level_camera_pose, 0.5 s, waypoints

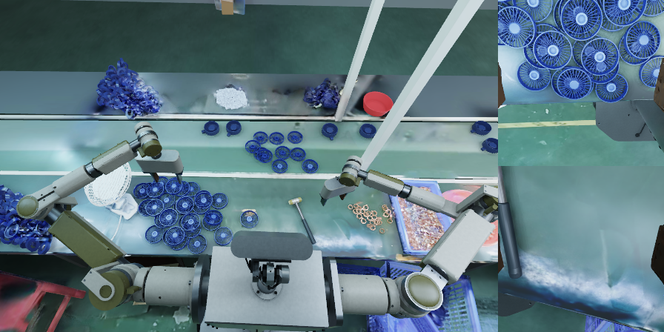R 365 1089 522, 0 100 0, 95 0 31, 84. L -315 927 532, 0 100 0, 100 0 -5, 84. Camera 1261, 0 84 54, 100 0 0
R591772381500600500595500531084 L421732383500600500600500495084

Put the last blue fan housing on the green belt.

L424742388492600503600509497084
